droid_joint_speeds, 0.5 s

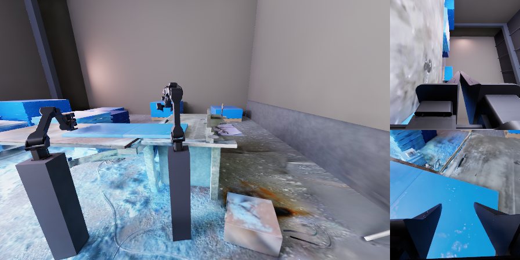R joints 11 91 77 -31 0 -1, 439 -313 199, 70 15 -70, 21 -98 0, 65. L joints 18 147 94 54 -3 -90, 642 615 92, 94 35 2, -2 -1 100, 0. Camera -842 -387 378, 95 -14 -28, -15 -99 0

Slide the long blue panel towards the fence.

[0.00, 0.00, 0.00, 0.00, 0.00, 0.00, 0.25, -0.02, -0.01, -0.02, 0.01, -0.01, 0.00, 1.00]
